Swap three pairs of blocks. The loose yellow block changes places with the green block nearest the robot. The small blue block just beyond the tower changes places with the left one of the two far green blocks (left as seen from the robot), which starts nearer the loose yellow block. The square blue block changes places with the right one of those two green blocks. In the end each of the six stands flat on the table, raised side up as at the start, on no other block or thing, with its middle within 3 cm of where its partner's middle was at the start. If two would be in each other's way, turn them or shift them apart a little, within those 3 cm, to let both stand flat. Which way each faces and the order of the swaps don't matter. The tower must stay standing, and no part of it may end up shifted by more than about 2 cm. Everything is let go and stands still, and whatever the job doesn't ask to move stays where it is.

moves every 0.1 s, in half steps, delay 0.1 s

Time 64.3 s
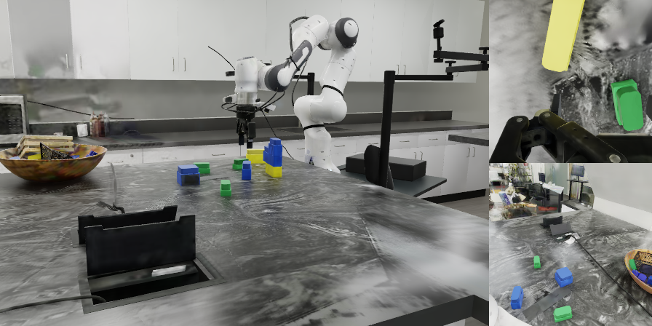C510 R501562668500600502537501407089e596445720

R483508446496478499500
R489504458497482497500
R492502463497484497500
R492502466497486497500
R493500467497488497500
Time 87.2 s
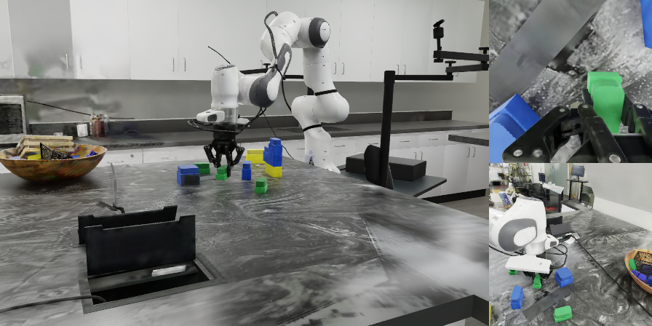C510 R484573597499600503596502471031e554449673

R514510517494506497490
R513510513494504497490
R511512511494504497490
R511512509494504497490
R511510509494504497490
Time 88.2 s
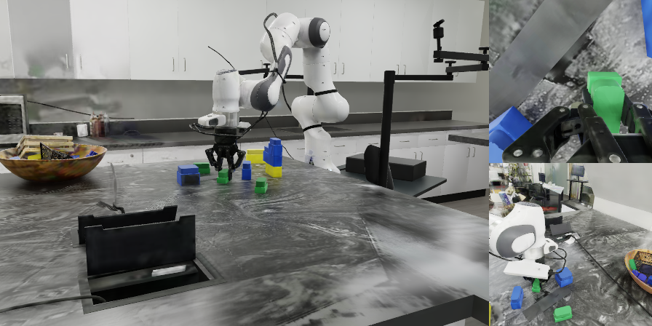C510 R484576599499600502595502470031e554449673

R507502507496502496540
R504500507497500497540
R506500506499498499540
R504498504499496499540
R504494501500496500539
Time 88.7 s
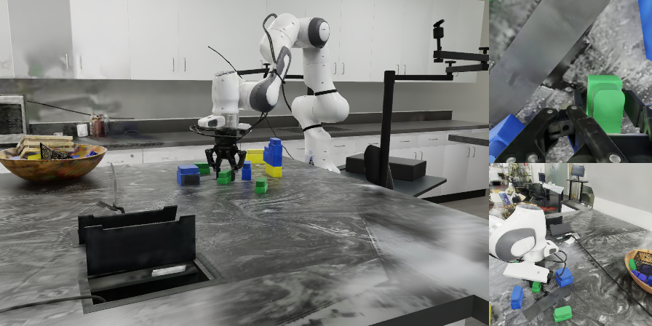C510 R485577600500600500594500467059e554449673

R503492500500496500530
R500492500500498500520
R500496500500498500510
hold
hold
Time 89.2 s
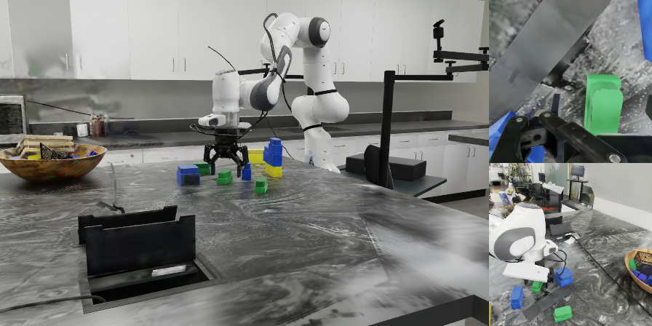C510 R485576599500600500595500469089e555448674

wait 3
R504484501
R508466500
R523446503500496500500
R535432504500492500500
R544430510500488500475
R548434517503486500475
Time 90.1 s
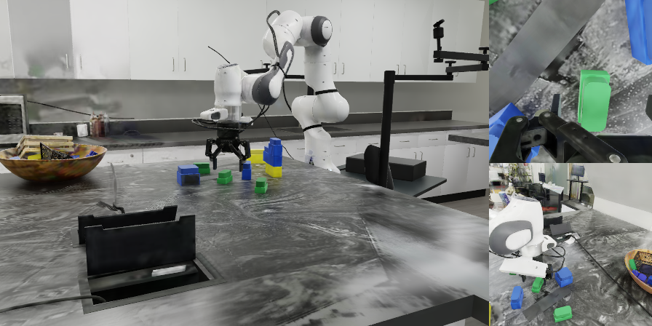C510 R488569599500600499596500472086e559447678

R548450528503484500478
R547462535503482500489
R544474541501480501500
R541482544501480501500
R537488543501482501500
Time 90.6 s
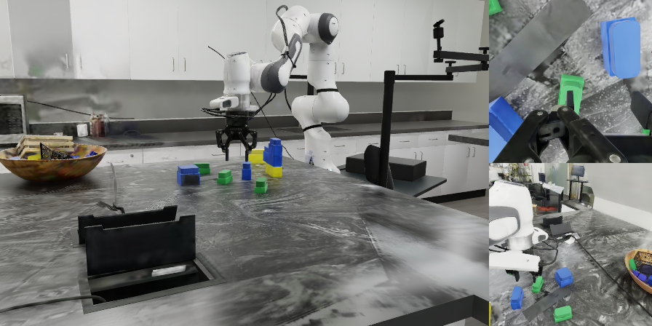C510 R495562603501600499598499481064e565443685

R532490538501484501500
R524494527501488501500
R518494524501490501500
R515496521501490501500
R514496520501490501500
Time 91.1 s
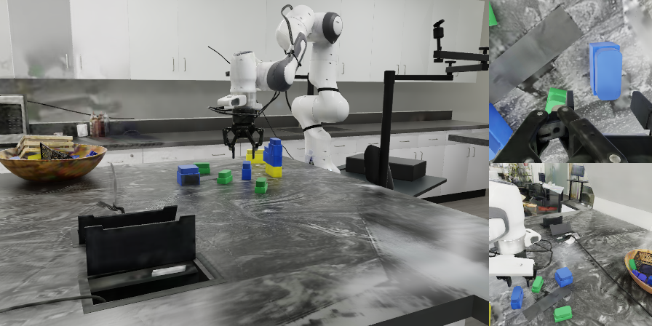C510 R500561609501600499600499490064e570442691

R510496516501492501500
R508494514501494501500
R508494514500494503500
R508494517500492503500
R506494514500494503500
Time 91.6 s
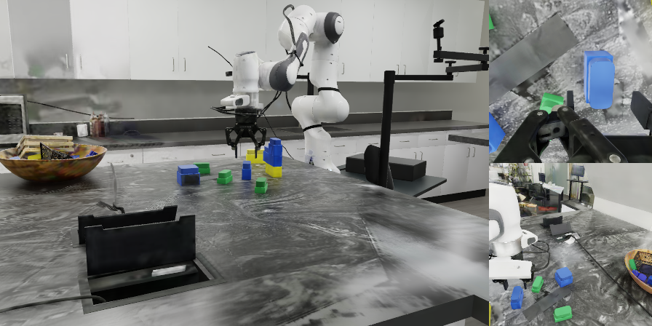C510 R502561612501600500600499494064e571441693

R501494510
R499496504
R496496501
R496498501
R494498500
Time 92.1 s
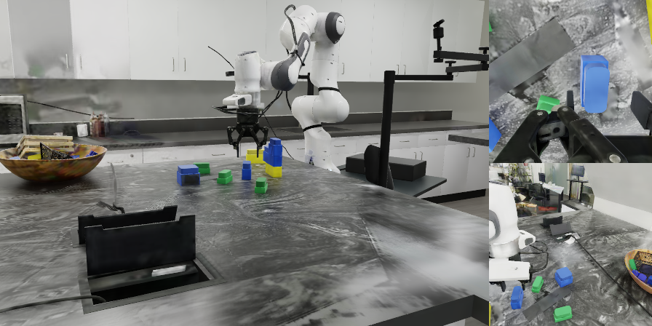C510 R503560613501600499600499496064e573441694

R496498501
R496500501
hold
hold
hold
hold
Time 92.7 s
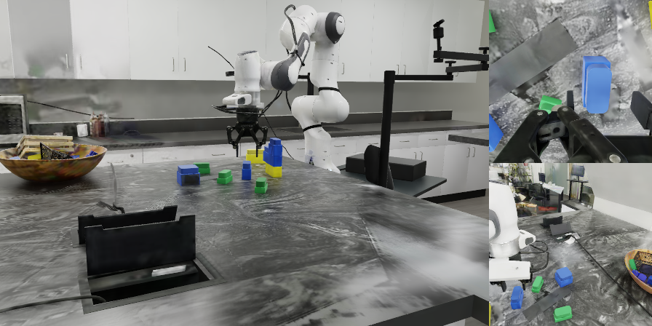C510 R503560613500600500600500497064e573441694

hold
hold
R499514499
R499526499
R499538499501500499500
R499544499
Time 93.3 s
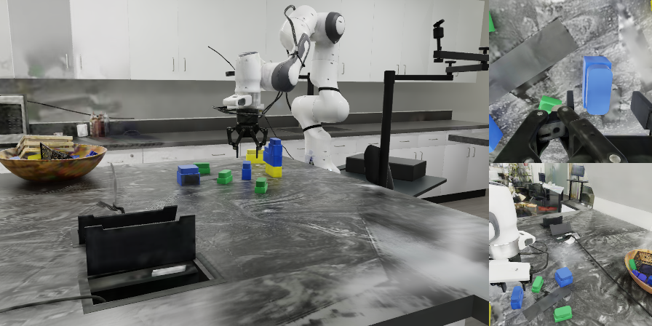C510 R503561613500600499600500497064e573441694

R496538496
R494536494
R494534494501498499500
R494530494
R494530494
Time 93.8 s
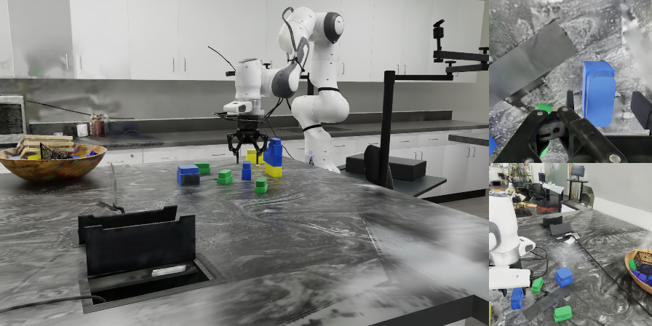C510 R503567614500600500600500497064e571441692

R494530494
R494526494
R494526494
R494524494
R494520494
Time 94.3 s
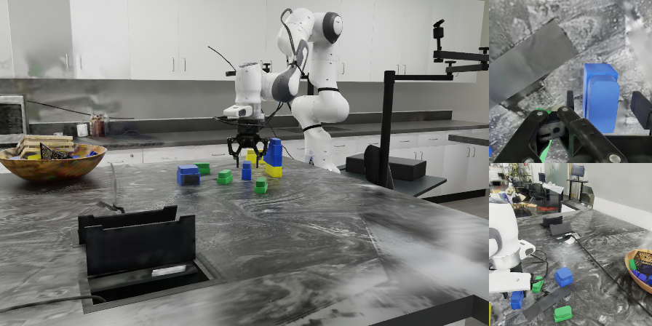C510 R503570614500600500600500497064e570442691

R496516496
R496514496
R496512496
R496512496501498499460
R494512494501498499460
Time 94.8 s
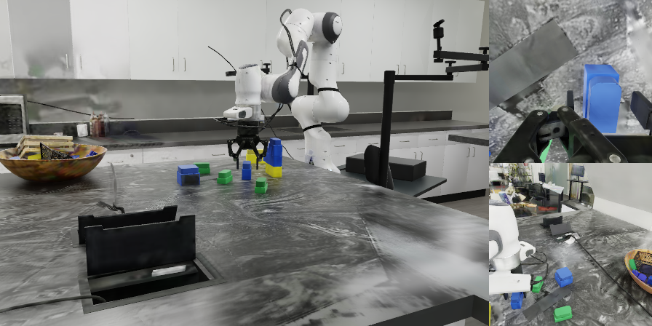C510 R503571614500600500600500497061e569442690

R494510494501498499460
R494506494500498500460
R494502494500500500460
R496500496500500500469
R497500497500500500469
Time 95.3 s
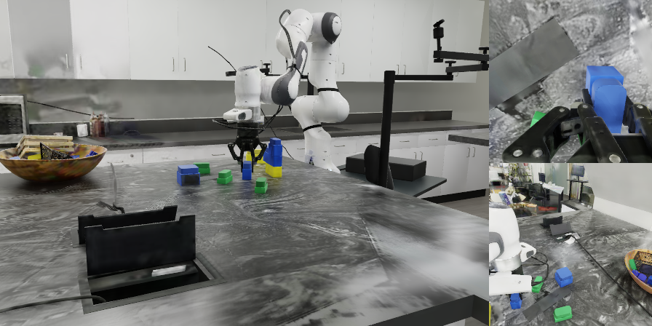C510 R503572613500600500600500498032e568442689

R497500497500500500469
hold
hold
hold
hold
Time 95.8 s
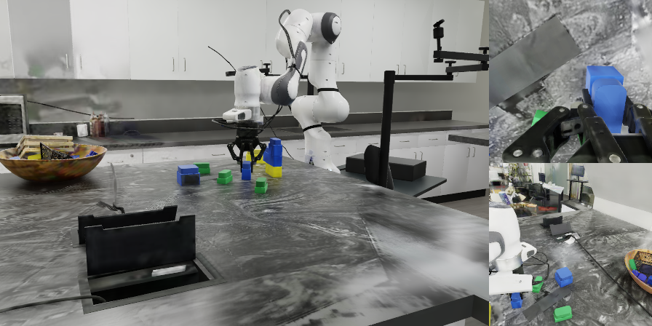C510 R502572613500600500600500498032e568442688

hold
R500484494
R500466486
R496456462
R497450443
R495456426
R493468417
R489482409504504496490
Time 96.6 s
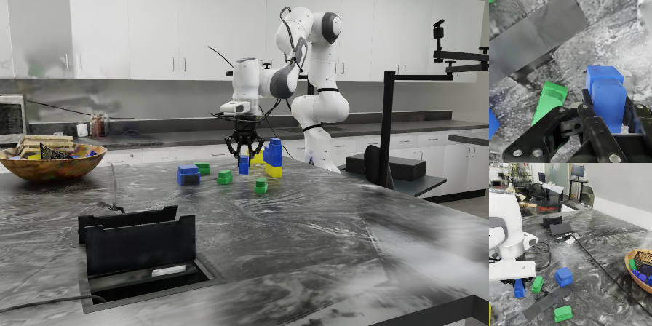C510 R500565605498600498600502500032e567443687

R485494408504504496490
R480500407504506496490
R478502407504508496490
R478502407504508496490
R478500407504508496490
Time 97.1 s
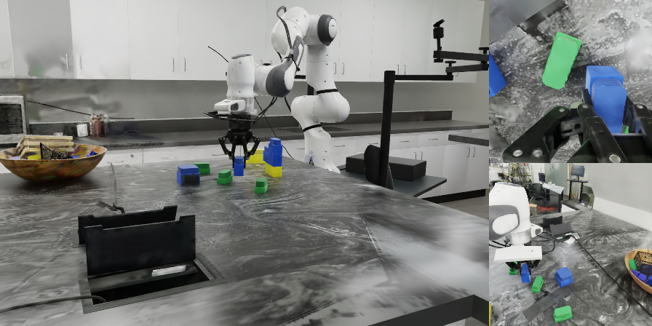C510 R496564589498600498600502501032e561446677

R479498414504506496490
R480498418504506496490
R482500425503508497490
R483500429503508497490
R486502435504508499490
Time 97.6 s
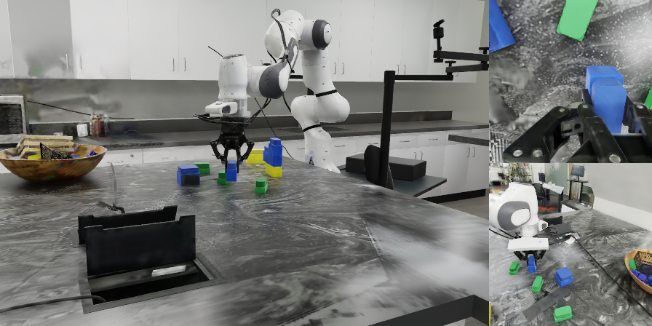C510 R490565574499600498600501501032e554452666

R487502439504506499490
R490504445504506499490
R490506450503506497490
R496502465503508497490
R499504473503508497490
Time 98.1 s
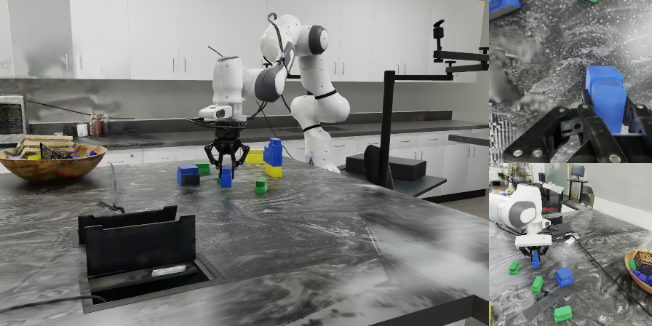C510 R487568564499600498600501501032e550458659

R501506479504508499490
R504504482504506499490
R506506486504506499490
R507506490503506497490
R509506494503506497490
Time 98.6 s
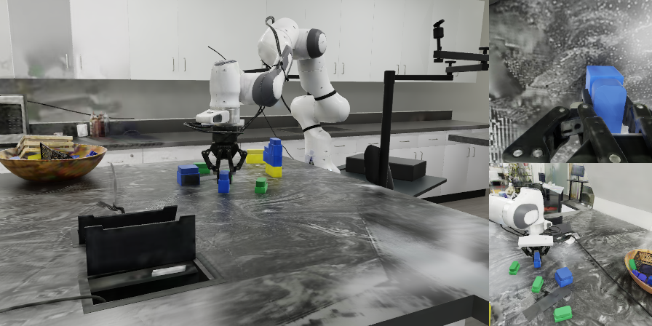C510 R486571561499600499600501500032e548461655

R509506494503506497490
R510504496501506499490
R509500494501506499490
R510500496501506499490
R510500496501506499490
R510500496501506499490
R510500496501506499490
R510500496501506499490
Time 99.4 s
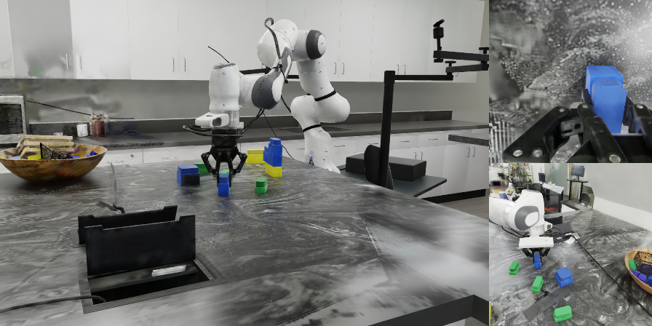C510 R486573561500600499600500500032e547462654

R508500497501506499540
R507500499501504499540
R504500501501502499540
R500498503501502499540
R496494504500500500538
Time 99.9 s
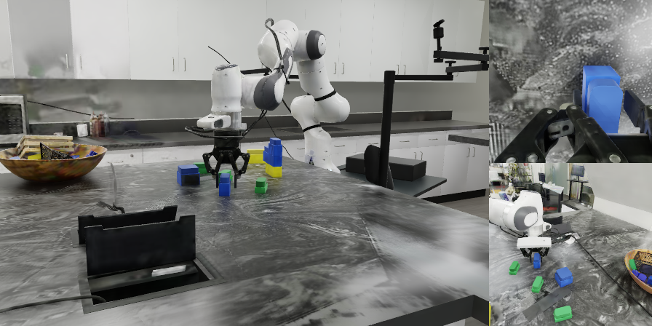C510 R487574560500600500600500498055e547463654

R494492503500500500529
R497492503500500500519
R500494503500500500510
R501496501
hold
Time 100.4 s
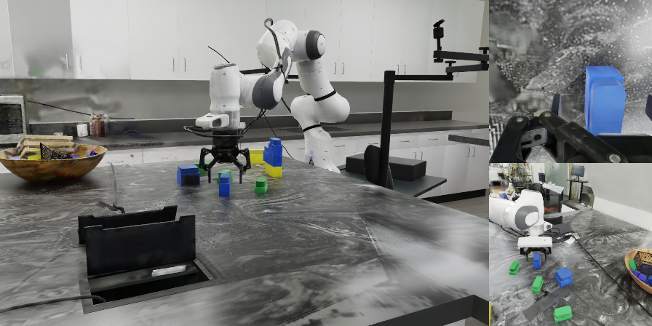C510 R486573560500600500600500497088e547463654

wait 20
R499486507
R499472518500504500500
R497468545500510500500
R496468569500516500500
R496474586500520500500
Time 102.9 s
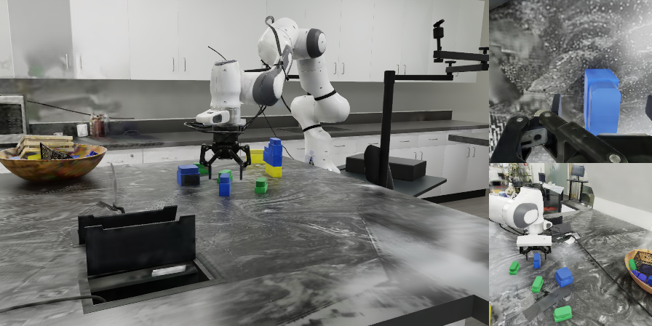C510 R486570563500600500600500496088e548460657

R498480592499522499500
R501486586497522500500
R501490578497520500500
R503494568494520500500
R503496559494518500500
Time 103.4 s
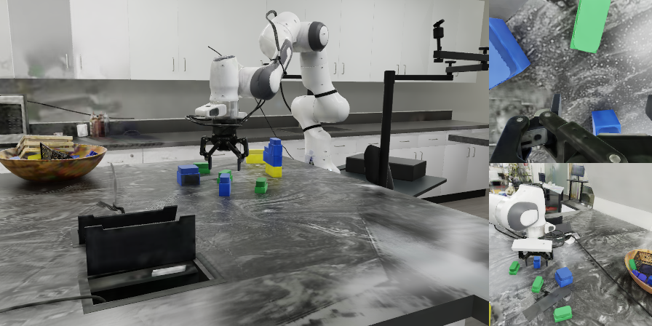C510 R485566580500600503599500485088e552453666

R501496552494518500500
R500496545494516500500
R500496540494516500500
R498496533492514500500
R499496521492512500500
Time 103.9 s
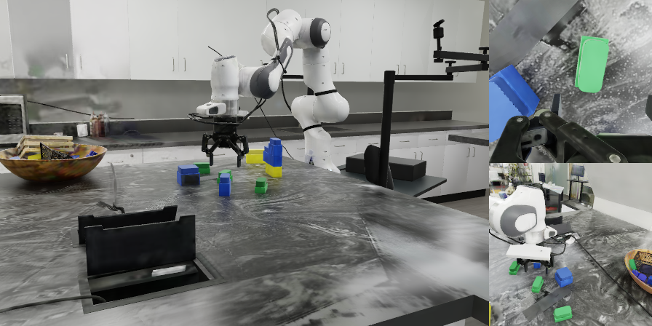C510 R485566591500600503597501477088e555450672

R499496516492512500500
R499496513493510499500
R499498510493510499500
R497498503493510499500
R497498503493510499500
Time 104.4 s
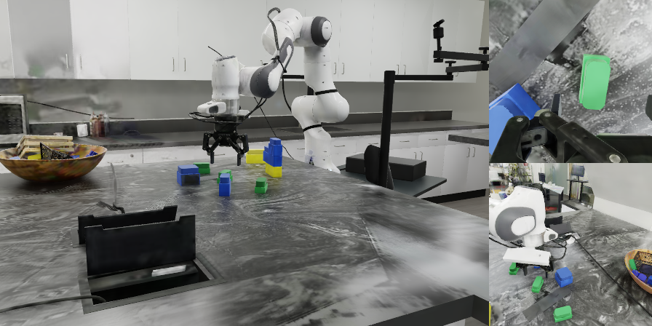C510 R485566596500600503596501473088e556448675

R494498503492510500500
R494496506492510500500
R496496501493508499500
R497496497493506499500
R497496492493506499500
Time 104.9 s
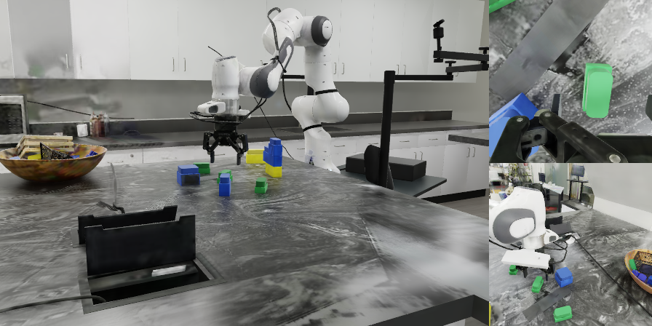C510 R485566599500600503596501471088e557447677

R497498489493506499500
R496498487493506499500
R496498487493506499500
R496498490494504500500
R496500493
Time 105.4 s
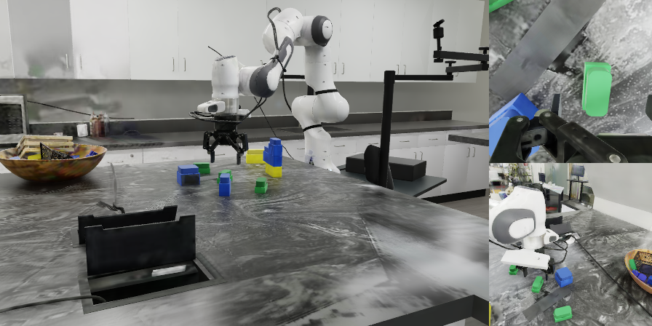C510 R485565598500600501595500469088e557447677

R499500496
hold
hold
hold
R501514499
R500526497
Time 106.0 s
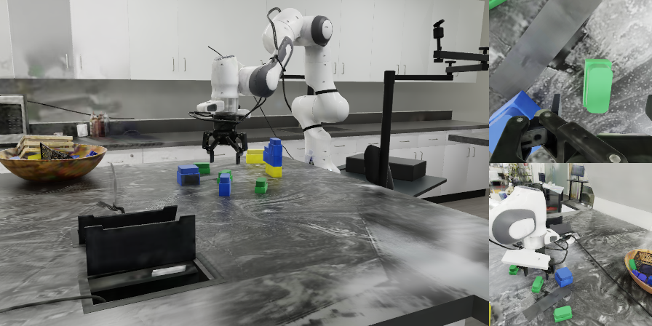C510 R484565598500600500595500468088e557447677

R500536497
R499542496500502500500
R497534494
R497532494
R496530493
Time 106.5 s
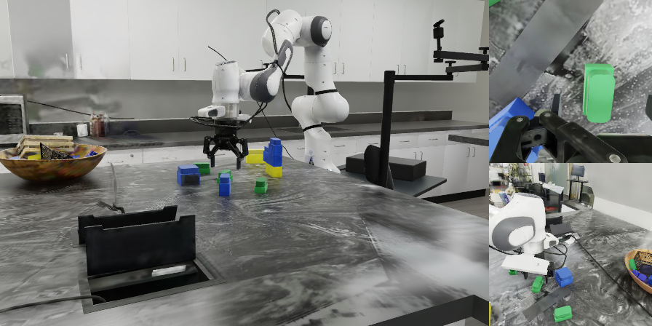C510 R485570598500600499595500468088e557447676

R496526493
R496528493
R496528493
R497524494
R497522494
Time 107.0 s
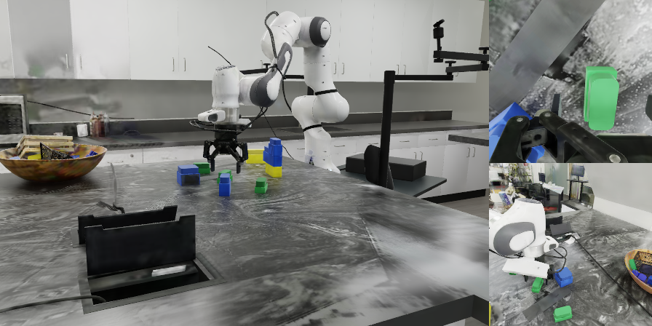C510 R485573598500600499595500468088e556448675

R497520494
R496518493
R496514493
R496512493501500499460
R496512493501500499460
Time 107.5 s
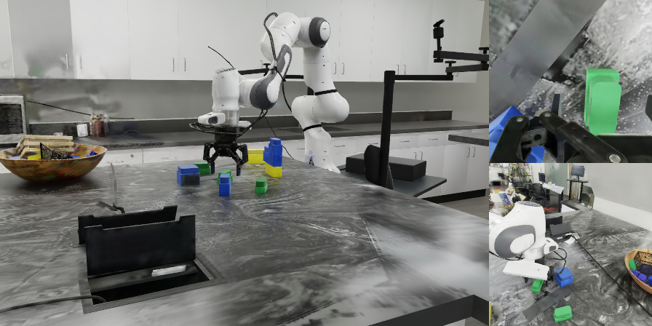C510 R485575598500600499595500468087e555449674

R496510493501500499460
R496510493501500499460
R496508493501500499460
R494506491500500500460
R496502493500500500460
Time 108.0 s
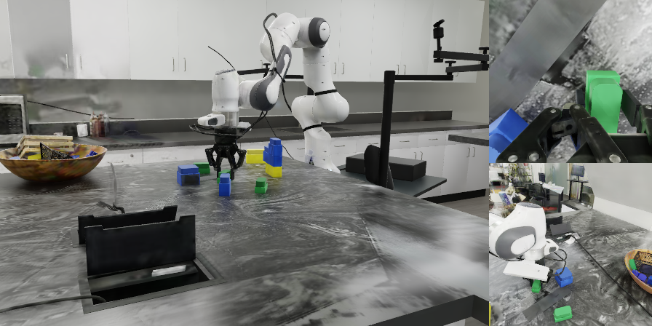C510 R485576598500600500595500468039e554449673

R497500494500500500466
R500500497500500500470
R501500499500500500470
R503500500500500500470
hold
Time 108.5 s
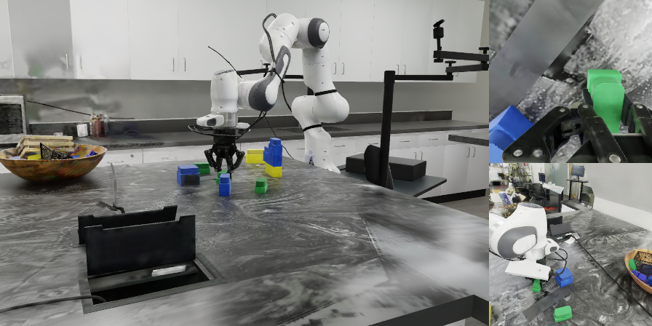C510 R484576597500600500595500467031e554449673

R508484506500502500490
R513468510
R530458524500508500490
R547448538501512499490
R561450553501516499490
R569456561501516499490
R571468565503514500490
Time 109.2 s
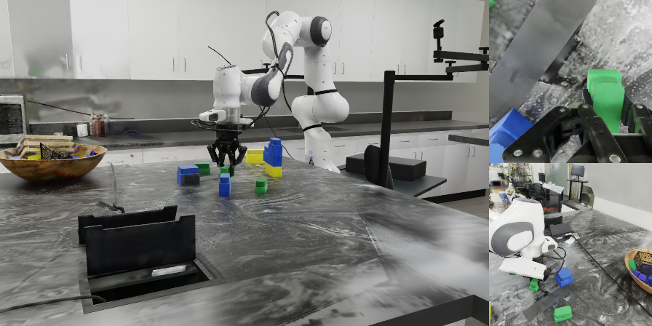C510 R487572599500600499592500461031e557447676

R571480565503514500490
R565490562503512500490
R561496558501512501490
R552500552500510503490
R547502547500508503490
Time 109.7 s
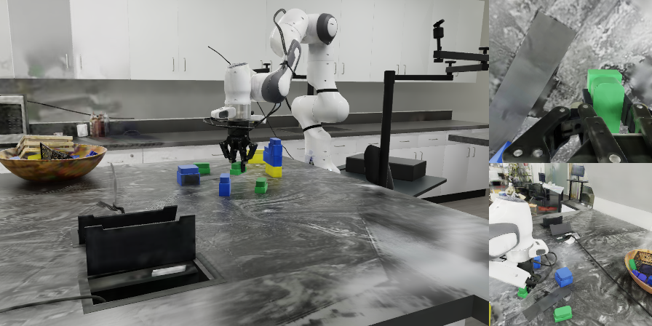C510 R496571607502600500588499453031e563444683

R535500535499504504490
R530504530499504504490
R524506524
R521508521
R518508518
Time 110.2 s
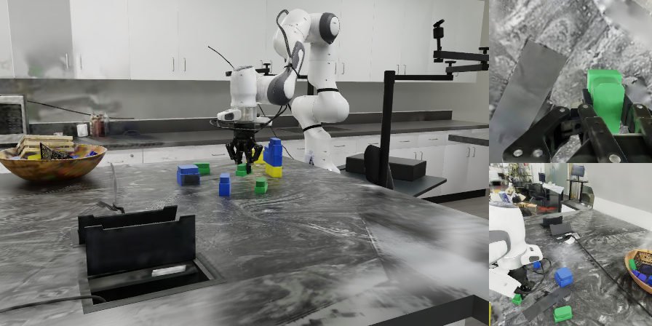C510 R501573611502600500586499450031e566443686

R516508516
R513508513
R511508511
R510510510
R508508509
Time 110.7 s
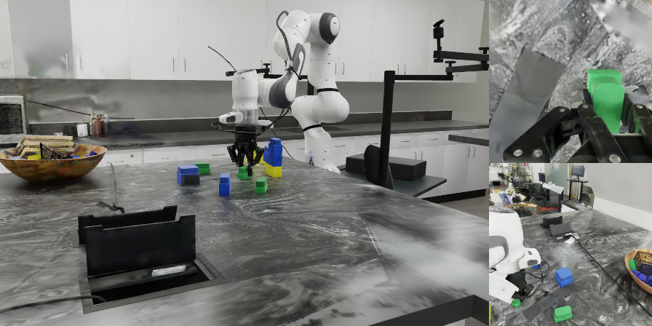C510 R502575613501600500586499449031e566443686

R507506507
R507504507
R506502506
R506502506
R506502506
R506502506501500501540
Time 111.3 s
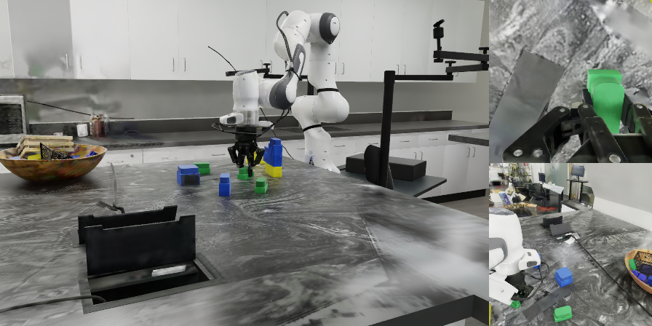C510 R502576613501600500586499449031e566443686

R506500506501500501540
R506500506501500501540
R503498506501500501540
R499496504500500503539
R497494503500500503530
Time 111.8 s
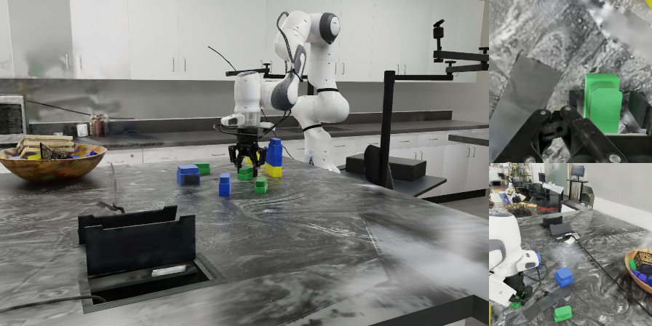C510 R503577613501600500586499449064e566443686

R499494501500500503520
R499494501500500500510
hold
hold
hold
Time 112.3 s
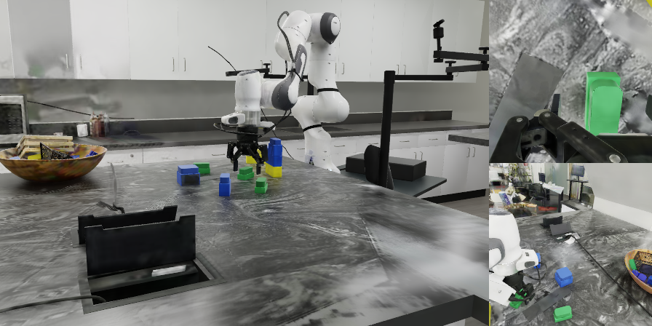C510 R503576613500600500586500449089e567443687

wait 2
R501486501
R501470501
R501448501
R500430500
R500416500
R499412499
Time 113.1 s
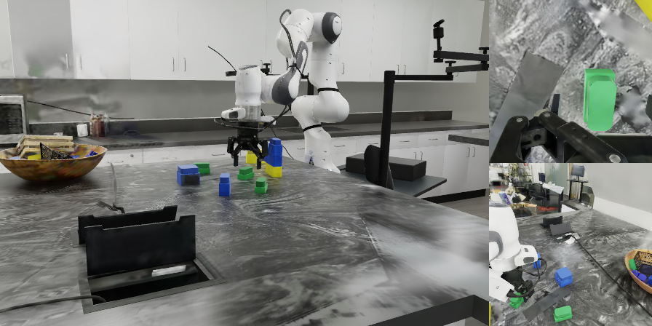C510 R503570614500600500586500449089e569442690

R499412501
R497414500
R497416500
R497416500
R496440499
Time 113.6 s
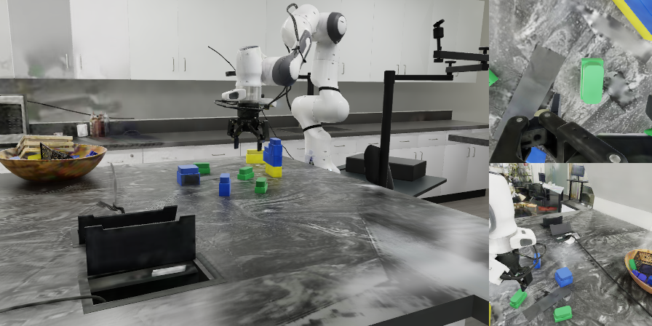C510 R503555614500600499586500449089e575441697

R496464499
R496486499
R496498499
R496500499
R494500497
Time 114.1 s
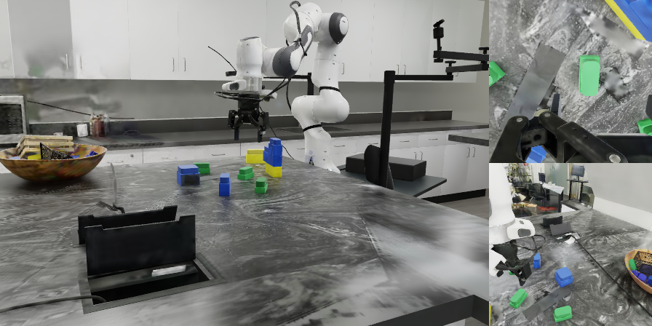C510 R504549614500600499586500449089e577441700

R493500496
R493502496
R494504497
R496504499
hold
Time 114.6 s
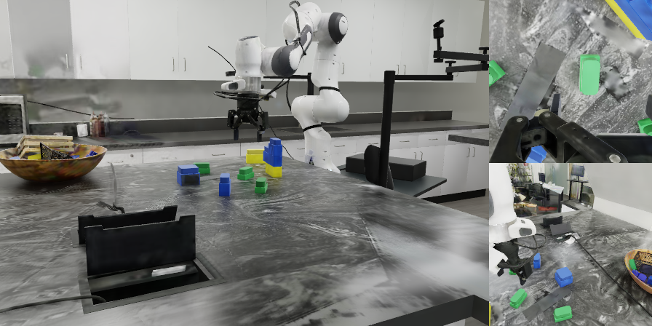C510 R503549613500600500586500449089e577441699

hold
hold
hold
hold
hold
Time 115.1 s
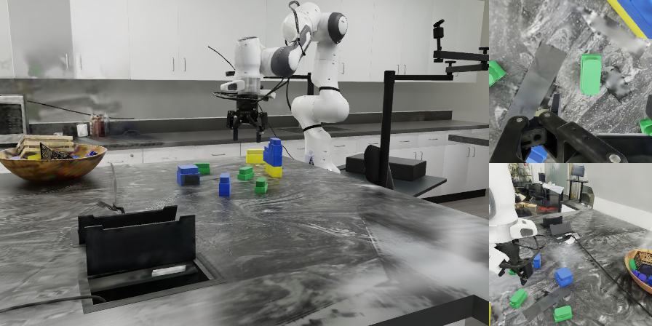C510 R503549613500600500586500449089e576441698

hold
hold
hold
hold
hold
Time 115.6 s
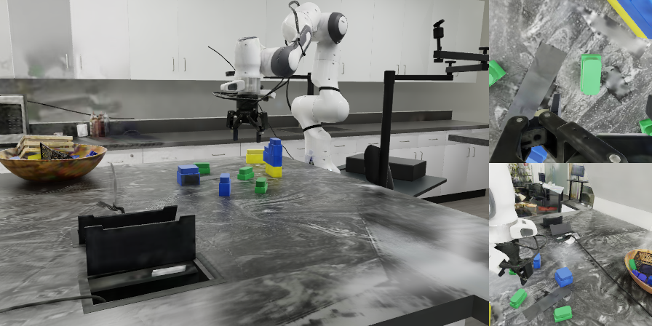C510 R503549613500600500586500449089e576441698

hold
hold
hold
hold
